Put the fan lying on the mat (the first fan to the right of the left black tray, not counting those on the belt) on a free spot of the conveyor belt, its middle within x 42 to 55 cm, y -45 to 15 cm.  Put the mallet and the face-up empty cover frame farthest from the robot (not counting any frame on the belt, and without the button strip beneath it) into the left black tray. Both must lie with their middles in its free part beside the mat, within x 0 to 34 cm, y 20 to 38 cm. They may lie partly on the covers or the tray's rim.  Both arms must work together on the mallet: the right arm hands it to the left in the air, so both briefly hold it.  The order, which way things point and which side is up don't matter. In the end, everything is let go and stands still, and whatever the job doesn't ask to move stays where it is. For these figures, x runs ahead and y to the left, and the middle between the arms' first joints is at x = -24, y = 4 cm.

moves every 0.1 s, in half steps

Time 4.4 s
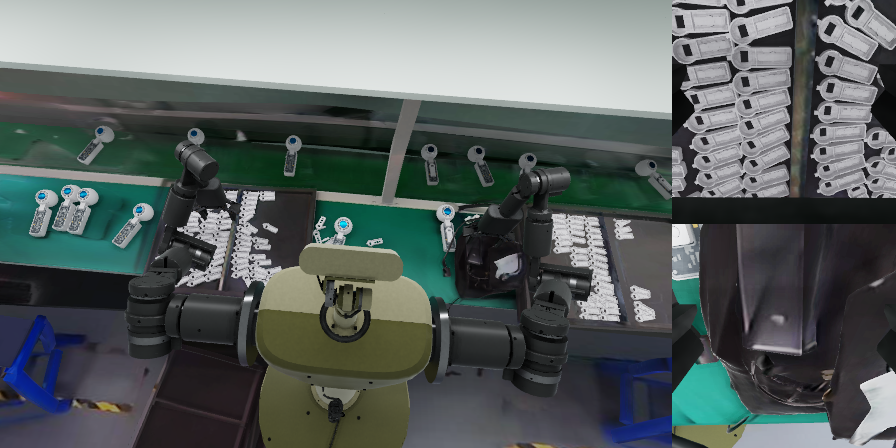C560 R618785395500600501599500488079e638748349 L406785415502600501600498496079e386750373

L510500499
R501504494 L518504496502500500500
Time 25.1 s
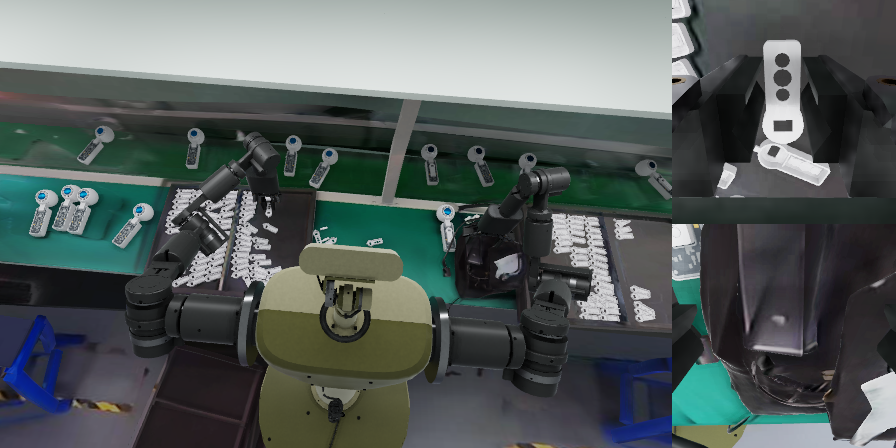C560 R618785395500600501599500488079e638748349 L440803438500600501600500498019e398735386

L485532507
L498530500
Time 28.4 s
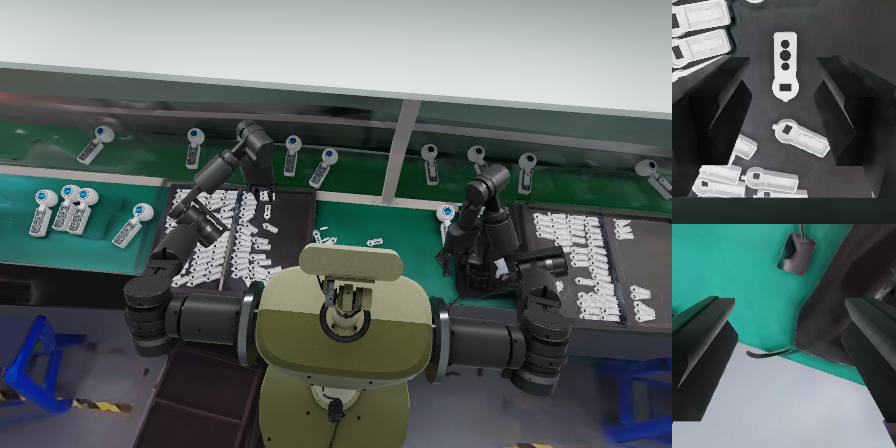C560 R591786375510599487592496538051e624747356 L439791439500600501600500498032e398729389

R435526439488458495500e473494512
R444534436486456495495
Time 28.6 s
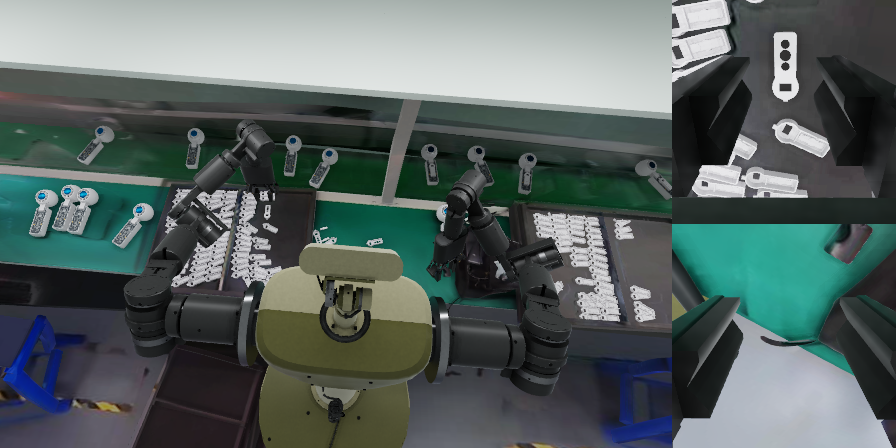C560 R584789369515598484585496553047e621747357 L439791439500600501600500498032e398729389

R446540436486456495500
R455542442488462495500
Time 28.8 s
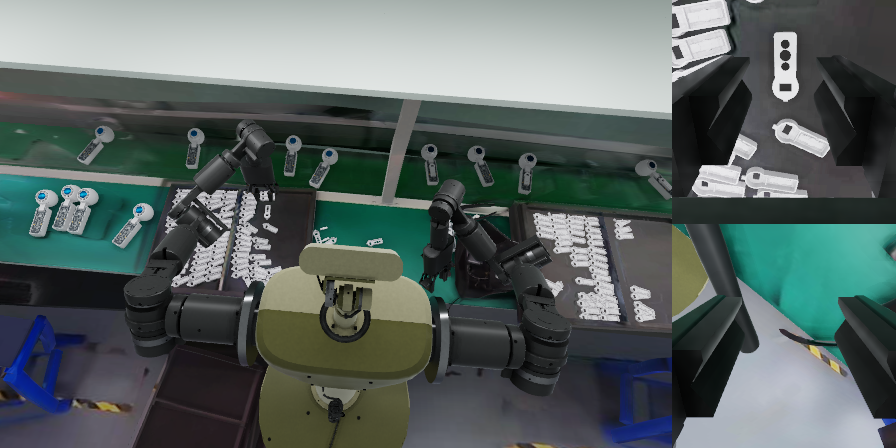C560 R579794362519596481575498566046e616749357 L439791439500600501600500498032e398729389

R463542447490468497500e482498504
R477530462494478497500e499486510
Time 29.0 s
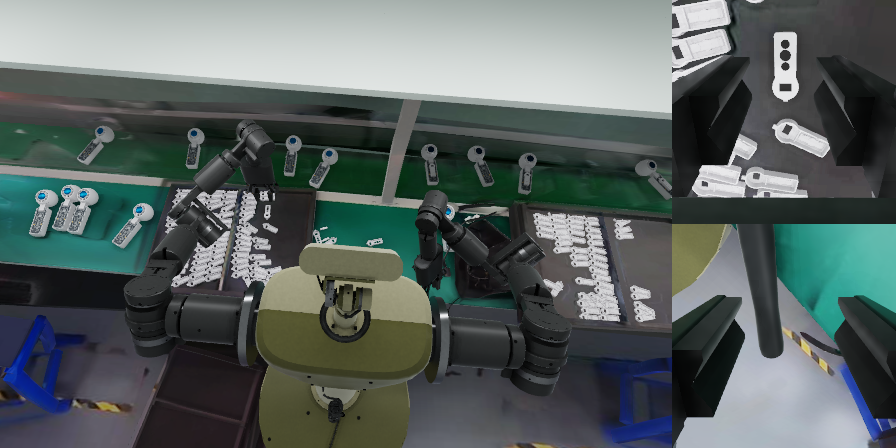C560 R575798356523595480567499574045e615749357 L439791439500600501600500498032e398729389

R486518477496484498500
R491510491498492500500
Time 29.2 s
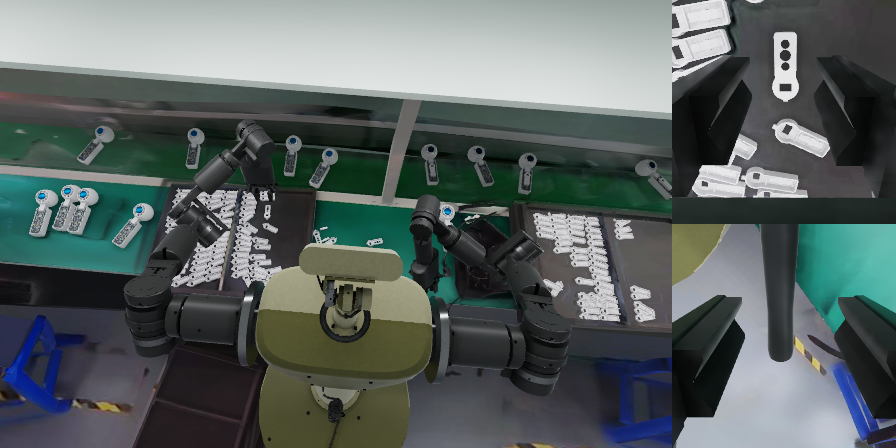C560 R574800355524595480564500577045e614748358 L439791439500600501600500498032e398729389

R498502498e502494504
Re504492506
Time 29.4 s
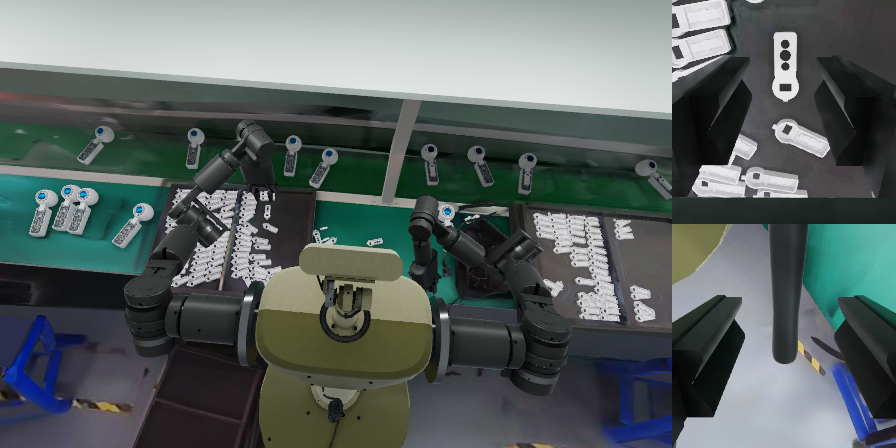C560 R574800354524595480563500578045e614748358 L439791439500600501600500498032e398729389

hold
hold
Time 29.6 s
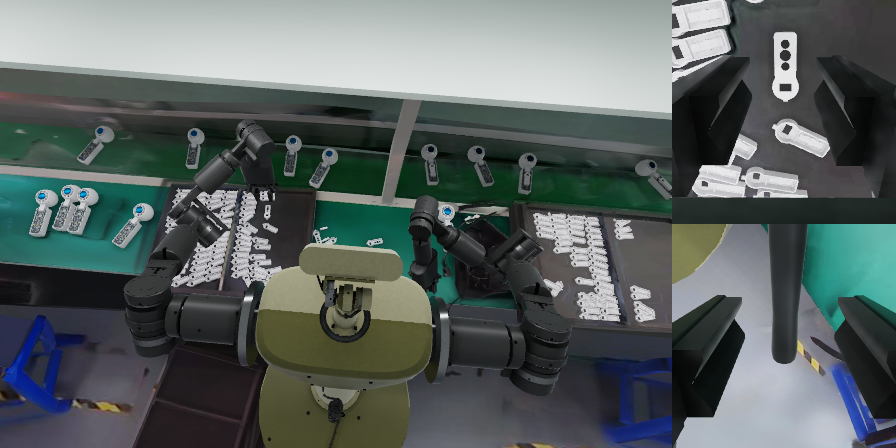C560 R574800354524595480563500578045e614748358 L439791439500600501600500498032e398729389

hold
R505512494
R511524487
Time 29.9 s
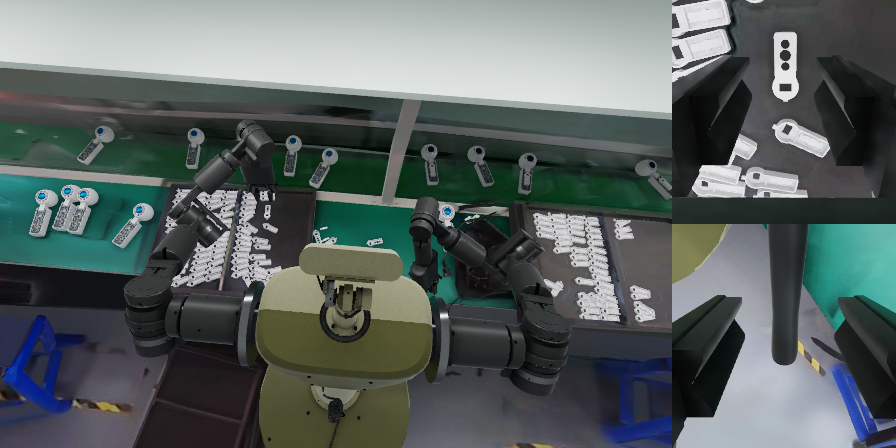C560 R574801353524595480563500578045e615748357 L439791439500600501600500498032e398729389

R509530489
R504532496e522486504
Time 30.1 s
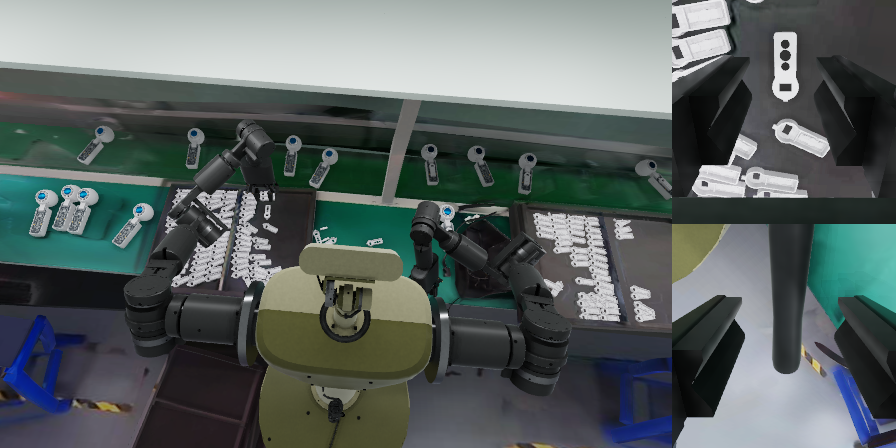C560 R575805352524595480563500577045e617749356 L439791439500600501600500498032e398729389

R502526498e519480510
R502520502
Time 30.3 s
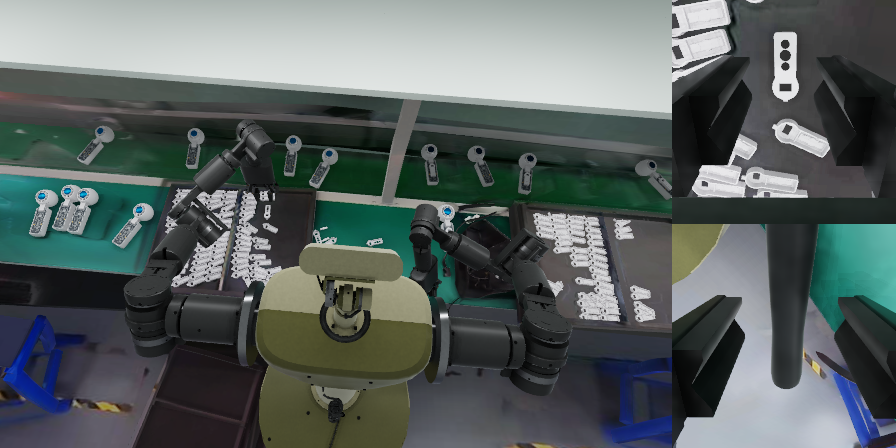C560 R575807352524595480563500577045e619747357 L439791439500600501600500498032e398729389

R500510500500500498460
R500502500500502500460
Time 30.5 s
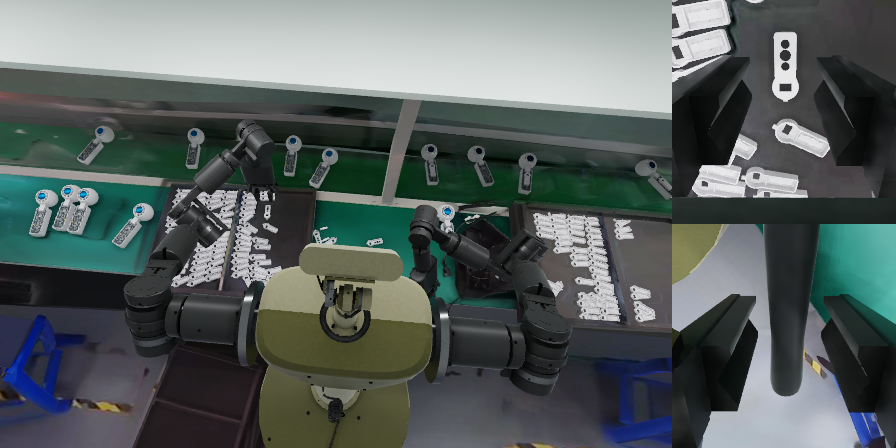C560 R575808352524595480564500577026e619747357 L439791439500600501600500498032e398729389

R500500500500500500468
R500500500500500500481
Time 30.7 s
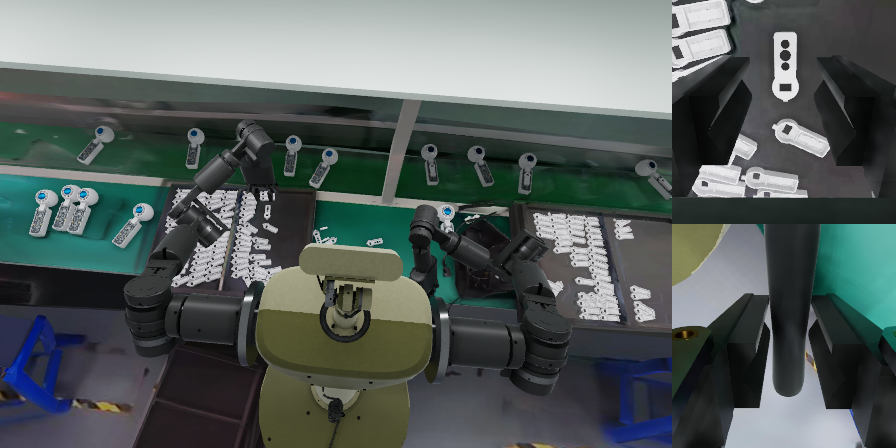C560 R575808352524595480564500577020e619747357 L439791439500600501600500498032e398729389

R500500500500500500481
R500500500500500500481
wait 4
R496484504 L512494495498496498500
R493466507 L521488490496492498500
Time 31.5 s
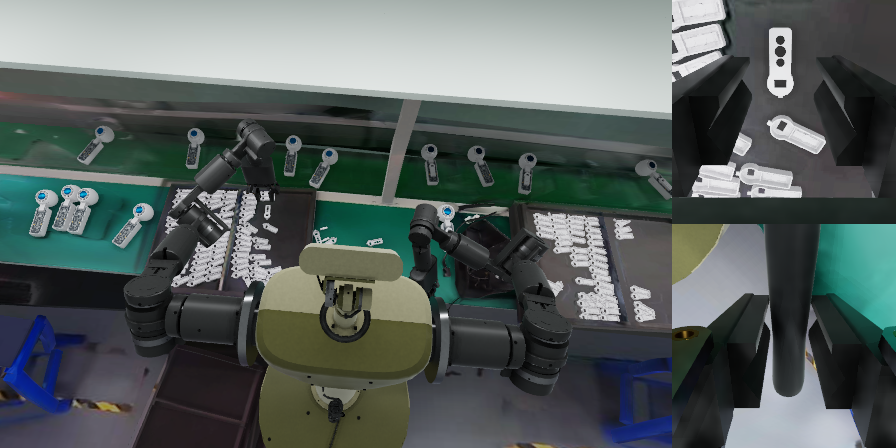C560 R575806353524595479564500577020e618747358 L440790438501600500600499501032e399729389

R474458522502500502490 L543476482492484497500
R455456538502500504490e465458537 L560468475490476495500
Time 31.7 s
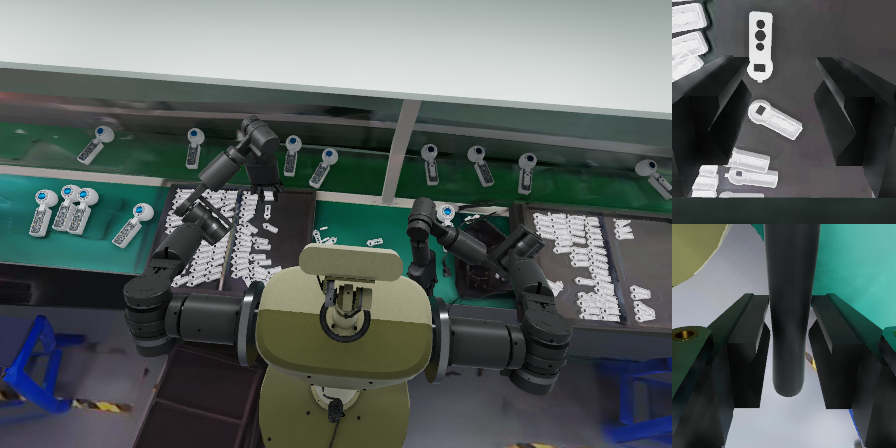C560 R572802356524595480564500577020e615744360 L445787436502600496600498509032e403727390

R436460552504500506490e451450540 L580458467487470493507
R423464563506498505490 L589452460485466493507
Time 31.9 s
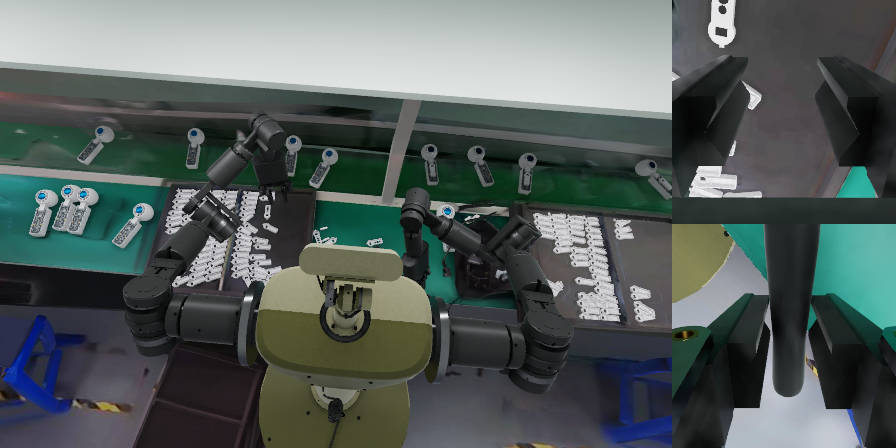C560 R564797361522596481564500577020e609739365 L454783432505600492597497523035e410725391

R417474565506498505490 L597454458485464493508
R415484567505500508490 L599460458485464491505
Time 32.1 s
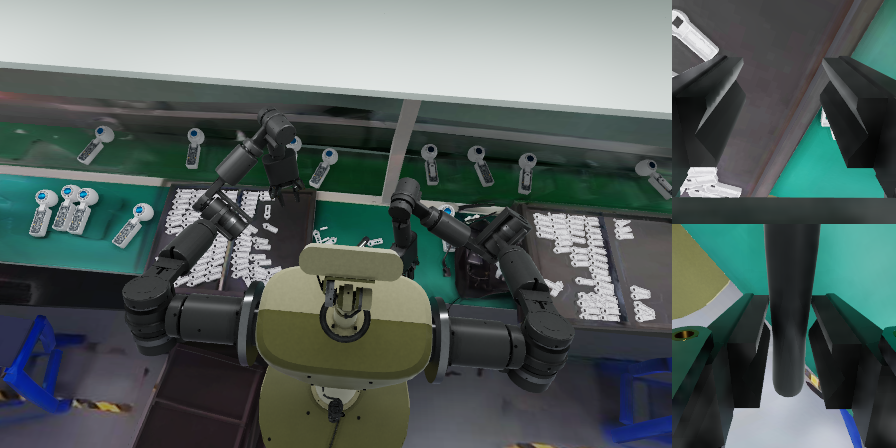C560 R555795369520597483563500577020e602735367 L465778427510599487593495537038e417723391

R415488567505500508490 L601472457483464491507
R415490567506500505490 L603482455483462491505
